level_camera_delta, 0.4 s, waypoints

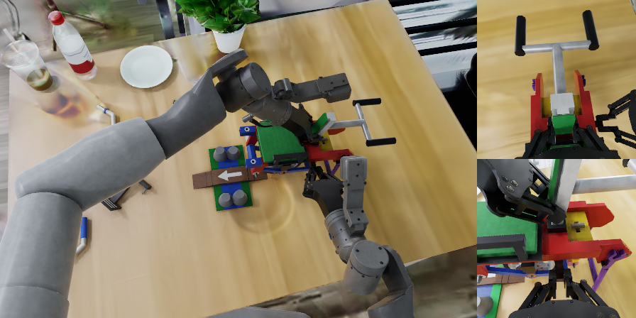R 170 756 328, -17 43 89, 98 11 13, 10. L 166 701 395, 63 77 10, 15 1 -99, 20. Camera 878, 0 90 43, 100 0 0

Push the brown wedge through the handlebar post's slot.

R499499505501500500515 L500500500500500500480
